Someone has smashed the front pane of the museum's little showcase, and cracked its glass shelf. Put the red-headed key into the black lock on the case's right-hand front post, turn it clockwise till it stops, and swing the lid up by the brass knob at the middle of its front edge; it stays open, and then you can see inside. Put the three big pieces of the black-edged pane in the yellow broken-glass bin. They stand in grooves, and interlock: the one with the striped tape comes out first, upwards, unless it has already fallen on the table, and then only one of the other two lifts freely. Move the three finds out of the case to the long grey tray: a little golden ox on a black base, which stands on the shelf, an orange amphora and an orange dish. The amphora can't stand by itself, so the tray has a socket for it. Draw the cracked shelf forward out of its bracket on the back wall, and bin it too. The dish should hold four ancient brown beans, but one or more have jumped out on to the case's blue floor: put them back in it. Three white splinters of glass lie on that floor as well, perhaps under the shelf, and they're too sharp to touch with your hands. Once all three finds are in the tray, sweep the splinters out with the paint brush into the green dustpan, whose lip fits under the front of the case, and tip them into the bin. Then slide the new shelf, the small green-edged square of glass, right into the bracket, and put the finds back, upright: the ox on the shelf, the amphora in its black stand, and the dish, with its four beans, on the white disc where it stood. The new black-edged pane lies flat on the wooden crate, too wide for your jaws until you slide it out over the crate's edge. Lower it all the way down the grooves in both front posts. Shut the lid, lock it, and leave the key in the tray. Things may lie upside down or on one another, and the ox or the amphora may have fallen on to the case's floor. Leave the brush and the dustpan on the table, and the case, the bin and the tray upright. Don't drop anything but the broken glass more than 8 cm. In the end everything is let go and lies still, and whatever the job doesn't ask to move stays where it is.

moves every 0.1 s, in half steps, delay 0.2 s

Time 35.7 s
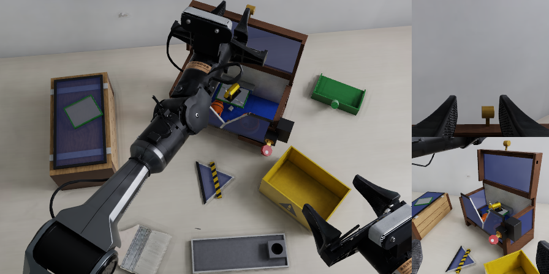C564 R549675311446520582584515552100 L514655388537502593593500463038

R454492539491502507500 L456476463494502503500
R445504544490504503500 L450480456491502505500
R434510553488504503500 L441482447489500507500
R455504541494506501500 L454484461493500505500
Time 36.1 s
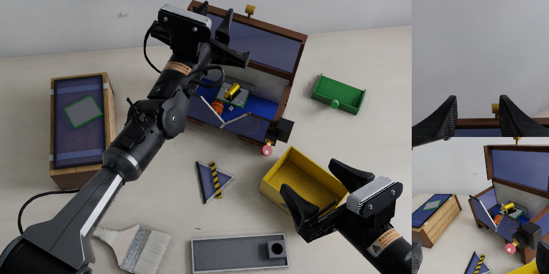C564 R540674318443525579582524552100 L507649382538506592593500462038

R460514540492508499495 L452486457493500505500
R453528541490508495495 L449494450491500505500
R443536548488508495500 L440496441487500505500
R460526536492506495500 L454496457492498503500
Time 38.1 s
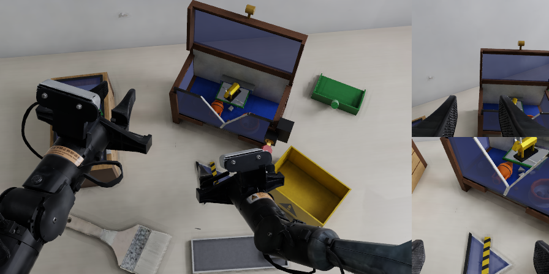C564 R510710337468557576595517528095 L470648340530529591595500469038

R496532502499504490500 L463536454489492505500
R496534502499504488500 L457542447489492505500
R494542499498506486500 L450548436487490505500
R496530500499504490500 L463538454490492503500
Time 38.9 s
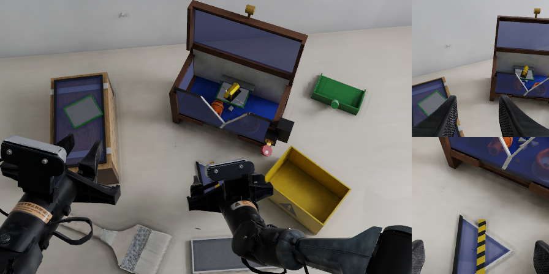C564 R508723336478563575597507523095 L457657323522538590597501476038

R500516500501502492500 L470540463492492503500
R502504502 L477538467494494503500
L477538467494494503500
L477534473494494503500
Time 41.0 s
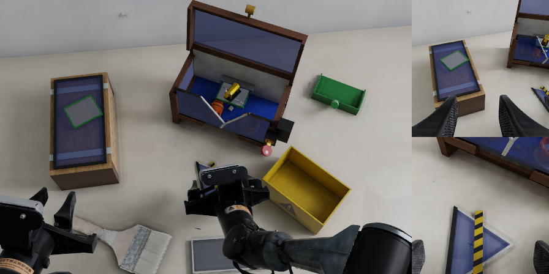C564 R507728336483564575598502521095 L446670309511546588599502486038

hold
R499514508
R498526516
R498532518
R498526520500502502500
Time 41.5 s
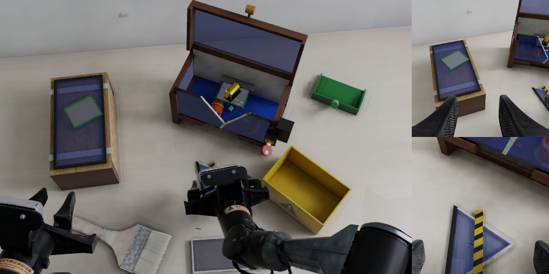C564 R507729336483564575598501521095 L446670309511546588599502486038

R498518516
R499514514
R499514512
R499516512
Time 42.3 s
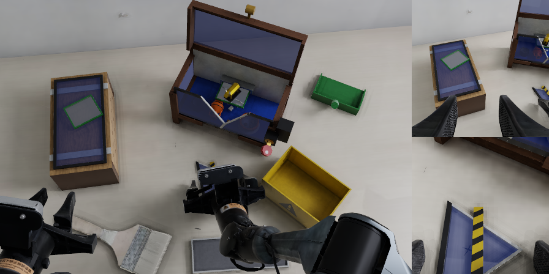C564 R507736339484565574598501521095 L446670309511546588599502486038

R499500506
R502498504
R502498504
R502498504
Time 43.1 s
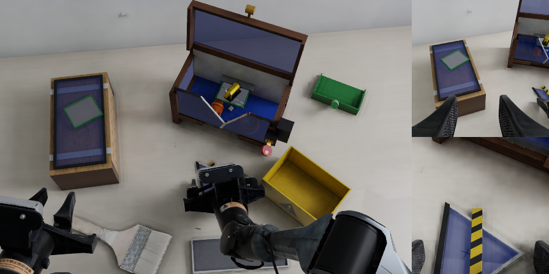C564 R507737340483565575598501521095 L446670309511546588599502486038

R500502500
R500506500
R500504500
R500504498
R502504498
R502504498
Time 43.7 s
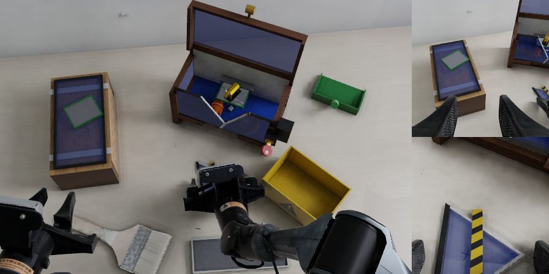C564 R506737340483564575598502521095 L446670309511546588599502486038

R502504498
R502504498
hold
R500504498
R500506500
R500506500
R500504500
R500504498
R500504498
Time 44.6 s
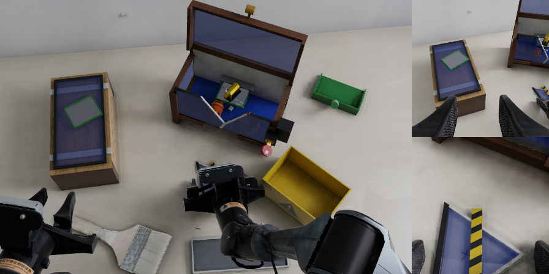C564 R507738341483564575598501521095 L446670309511546588599502486038

R500504498
R500504498
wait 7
R500502498500500500494
R500502498500500502494
R500502498500500502488
R500502498498500500488
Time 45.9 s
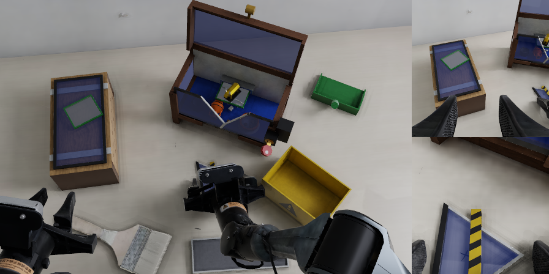C564 R507738341483564575598502520091 L446670309511546588599502486038

R500502496498500500488
R500502496498498500488
R498502498498500500488
R500502498498500500488
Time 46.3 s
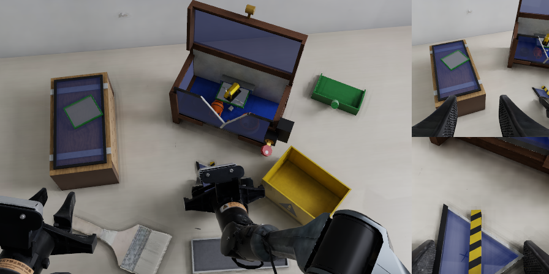C564 R507738341483563576598502520076 L446670309511546588599502486038

R498502498498498500494
R500502498498500500494
R498502498498500500494
R500500498500500500504
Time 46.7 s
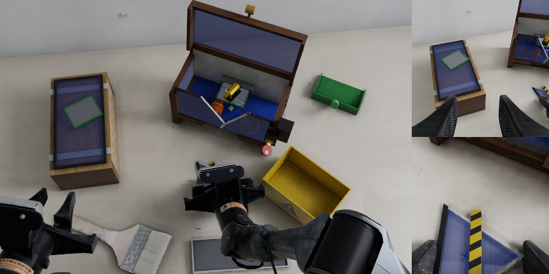C564 R507738341483563576598502520075 L446670309511546588599502486038

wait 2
R500470496498500502500
R499440494498498502500
R490416485499492512500
R482402484502490520500
R476402479501488528500
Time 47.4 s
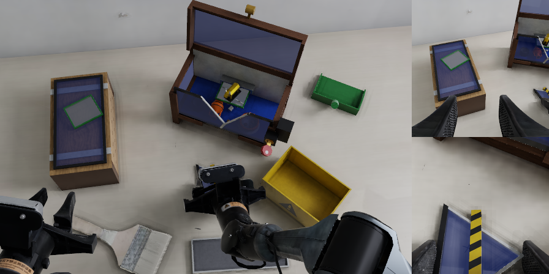C564 R506735339482567572598504521075 L446670309511546588599502486038

R474406477499488530500
R474410477499488530500
R474410479499488532500
R476406479499488532500
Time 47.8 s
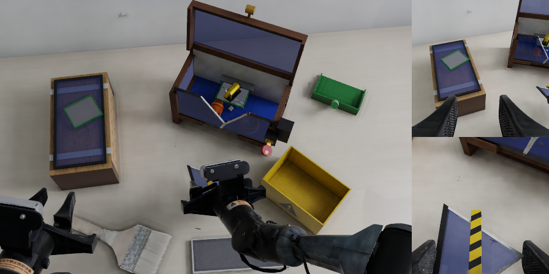C564 R503723333468567567594518528075 L446670309511546588599502486038

R478404478498488534500
R486398466494486536500
R493394457490484537500
R506394444484482537500
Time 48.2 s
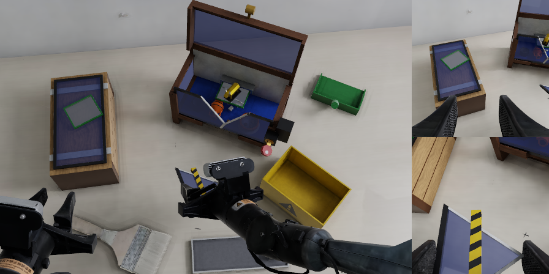C564 R498711327451564560587536533075 L446670309511546588599502486038

R519398436478482534500
R532424445477488524500
R536452466483496510500
R551470471480502502500
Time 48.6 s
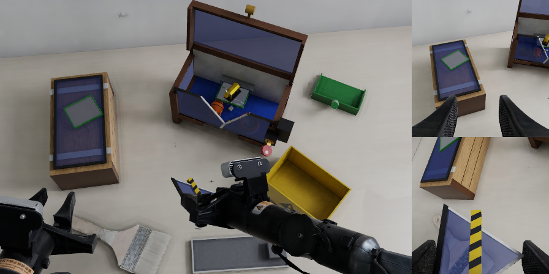C564 R499696316433560545574557536075 L446670309511546588599502486038

R550476479482504498500
R563488491481512494500
R572500502479518488500
R561500511485518490500
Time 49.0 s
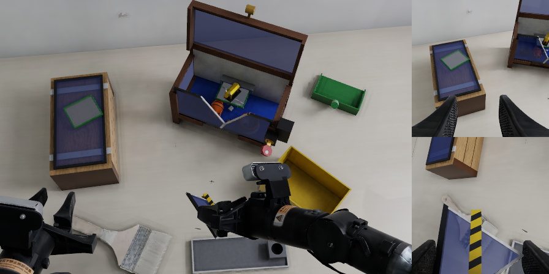C564 R507694309433566534574562527075 L446670309511546588599502486038

R562508521487522487500
R565512529488526485500
R553506530493524487500
R554506536494526485500
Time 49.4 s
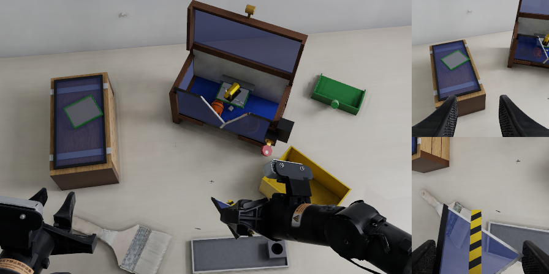C564 R518698308443576529581557511075 L446670309511546588599502486038

R558508544496530483500
R546502543499526488500
R549508550497528488500
R552512556498530486500
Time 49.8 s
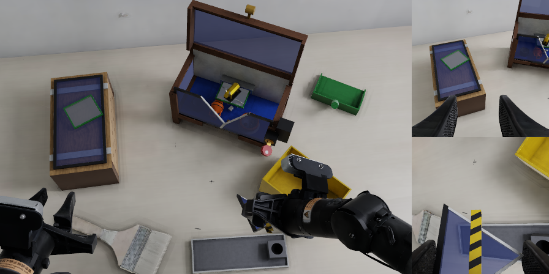C564 R528702311456585529588547494075 L446670309511546588599502486038

R543508551499526488500
R543512553501528486500
R546518559500528484500
R549524568500530484500
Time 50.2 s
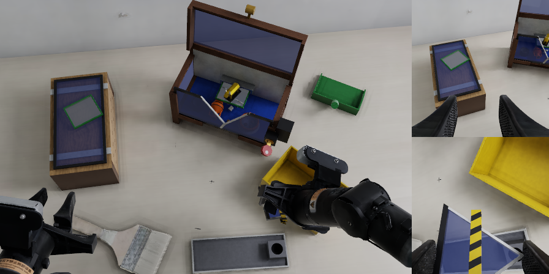C564 R536707315469591529590538478075 L446670309511546588599502486038

R545526571501530486500
R541528571501526488500
R537528572503526488500
R531530568505522490500
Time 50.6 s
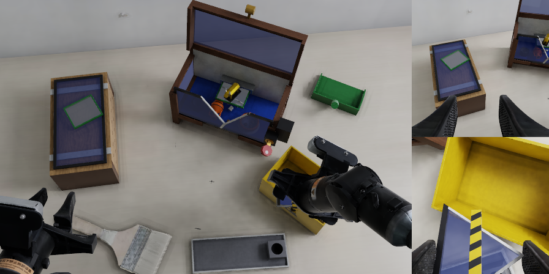C564 R544713322484595527589526462075 L446670309511546588599502486038

R523528563507518493500
R518522558509514495500
R508510553510510497500
R501506544512506501500
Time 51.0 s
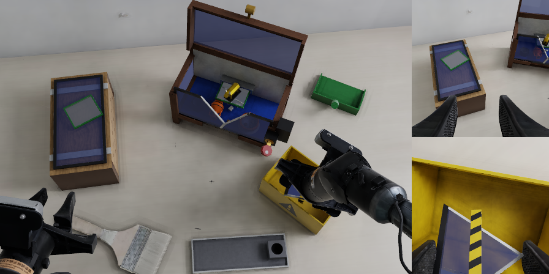C564 R550721328495597523586516451075 L446670309511546588599502486038

R494506538514504503500
R492506533513502505500
R493508529512500503500
R495508526512500503500
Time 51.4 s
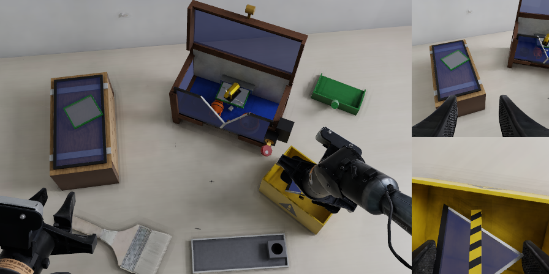C564 R552725331498597523584514448075 L446670309511546588599502486038

R495508526512500503500
R495508526512500503500
R493504525512500503500
R493498523512498503500
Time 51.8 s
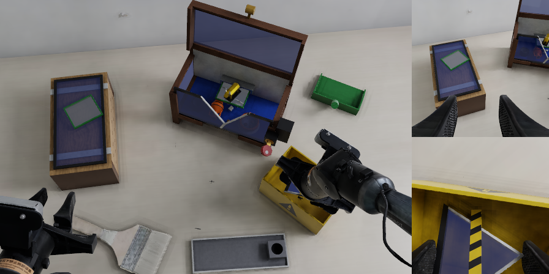C564 R552728332498597524584514447075 L446670309511546588599502486038

R493494523512498505500
R491492523510498505500
R493490523510498505500
R491490523510498505500
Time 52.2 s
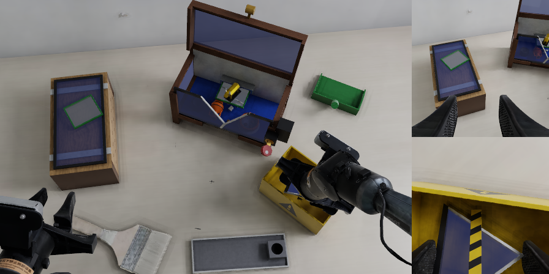C564 R552729332498597524584514447075 L446670309511546588599502486038

R492490521510498503500
R494492515508500503500
R497494510
R497496506
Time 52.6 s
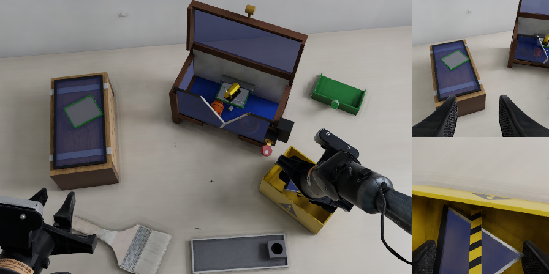C564 R552729334497596527584517448075 L446670309511546588599502486038

R500496504
hold
hold
hold
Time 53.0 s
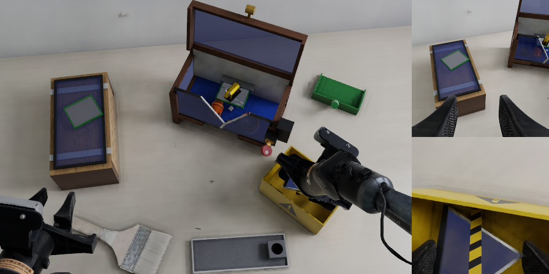C564 R551728335496596528584518448075 L446670309511546588599502486038

R500500500500500500514
R500500500500500500513
R500500500500500500507
hold
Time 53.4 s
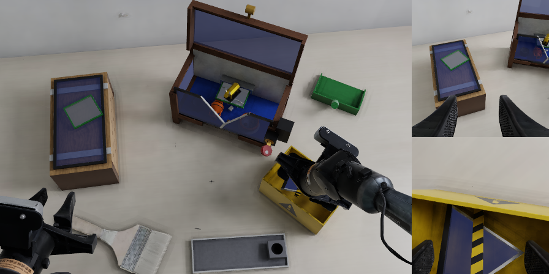C564 R551728335496596528583518448083 L446670309511546588599502486038

hold
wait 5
R501494492484504500494
R503488486468508501494
R507488477456512499488
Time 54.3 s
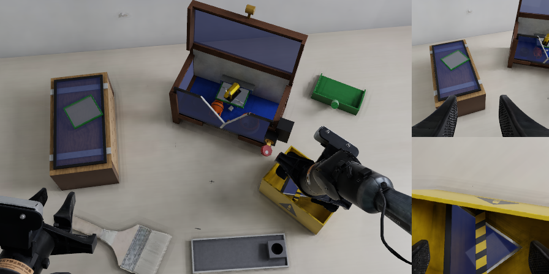C564 R551728335496596528583519448086 L446670309511546588599502486038

R508496461446514498488
R509506453454510499488
R510514449464508500488
R509520451476504499488
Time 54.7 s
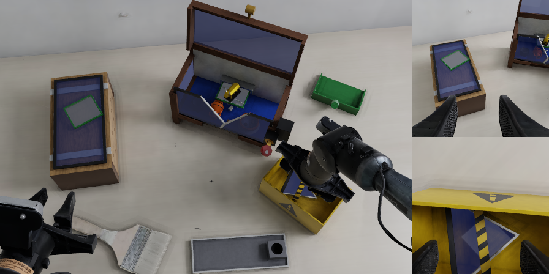C564 R551725334497599510579509439070 L446670309511546588599502486038

R507522454486500500488
R509528455488498499488
R506530458492498499488
R501530474496500502488
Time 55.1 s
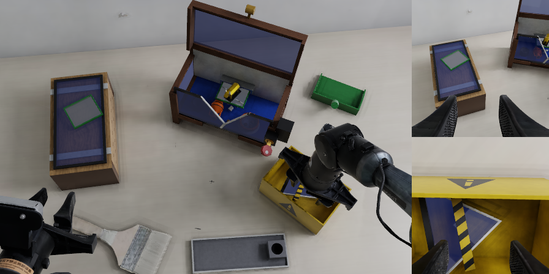C564 R553727329498600500577502437051 L446670309511546588599502486038

R498534486498500502488
R498540484496500502488
R500548480492500499488
R503546474490498499488
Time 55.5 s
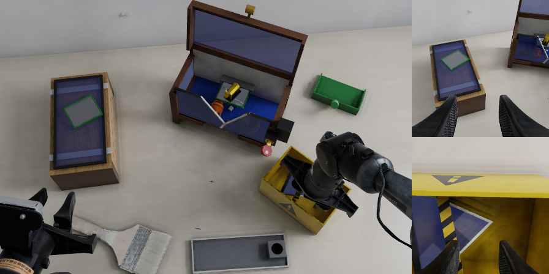C564 R553730328497600501577503437032 L446670309511546588599502486038

R503544468486498497488
R511542471484500496488
R517542474481500494491
R521540476481500494493
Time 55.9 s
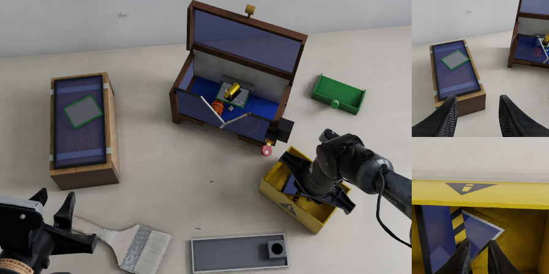C564 R552730330495600506577508437014 L446670309511546588599502486038

R520540478481498494495
R518536478481498494500
R516532480482498496500
R514530479482498496500
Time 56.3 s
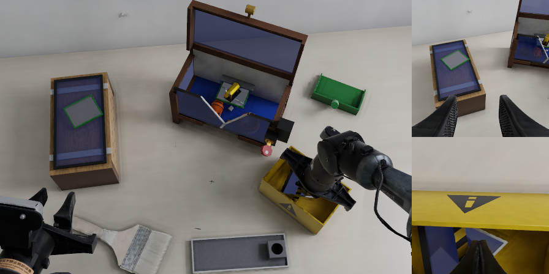C564 R554732333495600506577507437000 L446670309511546588599502486038

R514528481482498496500
R514526483484498496500
R512524483484498496500
R508522479486498497500
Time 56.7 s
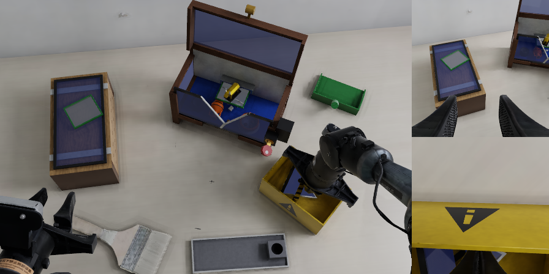C564 R555733334496600504577506437000 L446670309511546588599502486038

R505520476486498499500
R505520476486498499500
R505520476486498499500
R505520474488500497500
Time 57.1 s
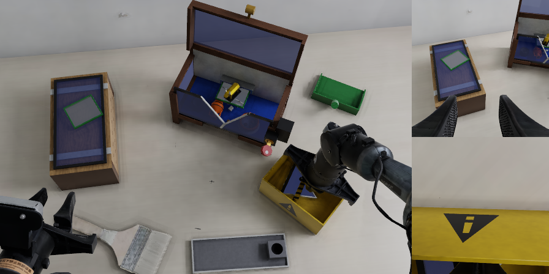C564 R556733335496600503577505437000 L446670309511546588599502486038

R503518476488500497500
R503518476488500499500
R503518476488500499500
R502502466488500499500
R499486458486500497500
R496484447486500497500
R494484447488502499500
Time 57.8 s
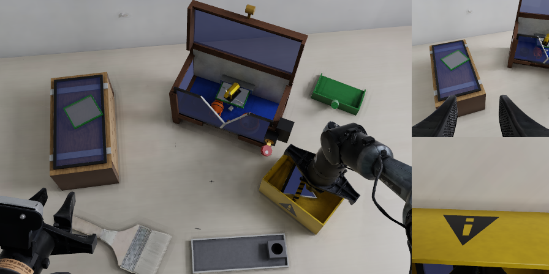C564 R557733335497600502578504437000 L446670309511546588599502486038

R490486461494502501500
R493490473
R490492477
R490494477
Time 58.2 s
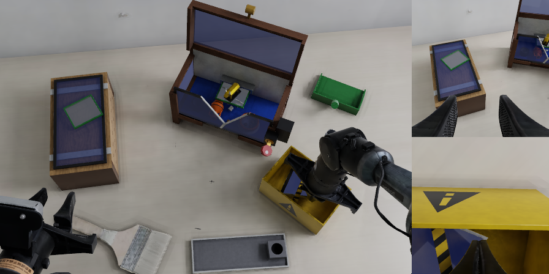C564 R556732329498600497578500437000 L446670309511546588599502486038

R489494475
R488496477
R488496479
R491494487
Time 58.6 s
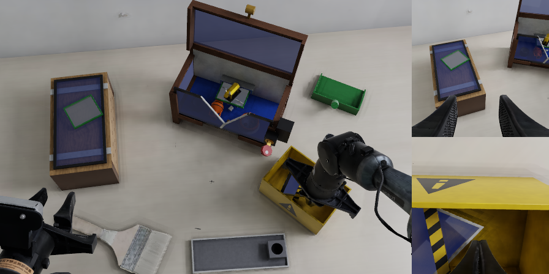C564 R555732326498600496578499438000 L446670309511546588599502486038

R493494491
R494494495
R496494496
R496494496
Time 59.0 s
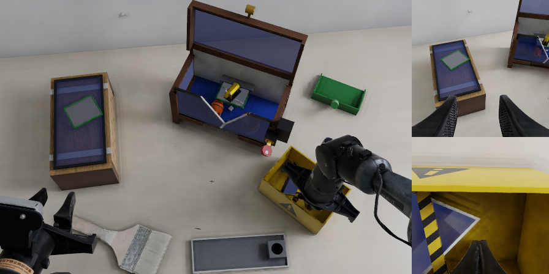C564 R554732324498600496578498438000 L446670309511546588599502486038

R496494496
R496496496
R496498496
hold
hold
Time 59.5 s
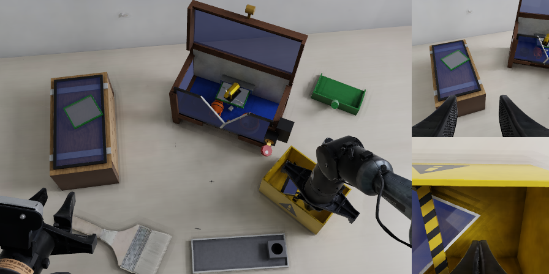C564 R554731324498600496578499437000 L446670309511546588599502486038

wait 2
R500508500
R500514500
R500514500
R500518502
R500522502
